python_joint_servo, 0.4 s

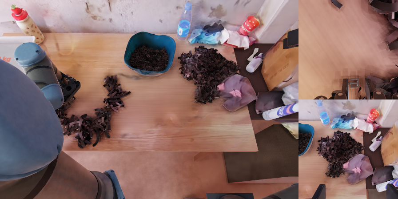R joints -72 -53 -111 -78 83 16, 373 -324 433, 51 1 -86, 1 -100 0, 88. L joints -62 -100 -132 -37 90 147, 436 349 19, 0 0 -100, -87 50 0, 27. Camera 86 13 753, 43 0 -90, 0 -100 0
right.servo_j([-1.255, -0.930, -1.939, -1.353, 1.440, 0.272])
right.gripper.move(0.088)
left.servo_j([-1.085, -1.745, -2.296, -0.645, 1.569, 2.573])
left.gripper.move(0.027)

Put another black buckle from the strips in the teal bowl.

left.servo_j([-1.096, -1.755, -2.296, -0.635, 1.569, 2.564])
left.gripper.move(0.021)
